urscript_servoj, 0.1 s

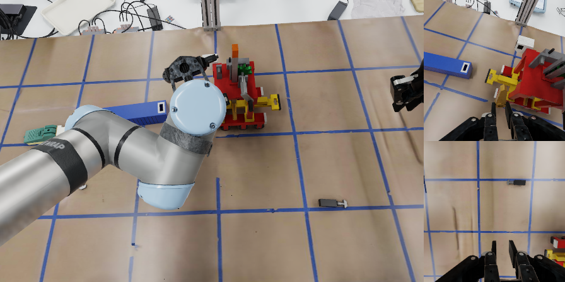R joints 70 -95 104 -99 -90 -201, 472 -402 291, 0 0 -100, -1 100 0, 23. L joints -119 -102 -109 -33 108 -43, 526 30 219, 50 7 -86, 30 -95 9, 19. Camera 178 -25 797, 41 4 -91, -2 -100 -6
servoj([1.2222, -1.6649, 1.8080, -1.7206, -1.5664, -3.5004]) # right
rq_move(187) # right
servoj([-2.0761, -1.7868, -1.9081, -0.5718, 1.8898, -0.7592]) # left
rq_move(200) # left

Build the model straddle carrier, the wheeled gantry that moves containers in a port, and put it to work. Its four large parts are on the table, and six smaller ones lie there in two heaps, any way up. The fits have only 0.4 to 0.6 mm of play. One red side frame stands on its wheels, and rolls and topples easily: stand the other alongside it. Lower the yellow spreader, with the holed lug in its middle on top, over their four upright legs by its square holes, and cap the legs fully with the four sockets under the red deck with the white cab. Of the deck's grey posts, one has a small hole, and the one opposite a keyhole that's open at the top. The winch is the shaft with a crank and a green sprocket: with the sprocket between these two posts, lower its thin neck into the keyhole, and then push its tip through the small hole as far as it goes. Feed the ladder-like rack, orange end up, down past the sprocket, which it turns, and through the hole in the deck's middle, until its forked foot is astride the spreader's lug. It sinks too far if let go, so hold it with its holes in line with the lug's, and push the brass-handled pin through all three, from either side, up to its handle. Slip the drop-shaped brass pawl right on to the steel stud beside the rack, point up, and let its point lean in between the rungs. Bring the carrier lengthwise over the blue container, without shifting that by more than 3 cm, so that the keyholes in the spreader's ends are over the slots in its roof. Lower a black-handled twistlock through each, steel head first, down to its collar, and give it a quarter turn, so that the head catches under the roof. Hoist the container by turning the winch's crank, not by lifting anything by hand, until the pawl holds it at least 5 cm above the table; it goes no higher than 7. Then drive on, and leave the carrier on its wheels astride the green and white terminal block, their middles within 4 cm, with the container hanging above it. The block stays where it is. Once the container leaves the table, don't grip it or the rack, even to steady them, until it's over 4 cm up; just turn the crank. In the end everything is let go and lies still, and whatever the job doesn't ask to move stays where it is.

servoj([-2.2158, -1.9452, -1.7599, -0.5153, 2.2062, -0.4279]) # left
rq_move(255) # left
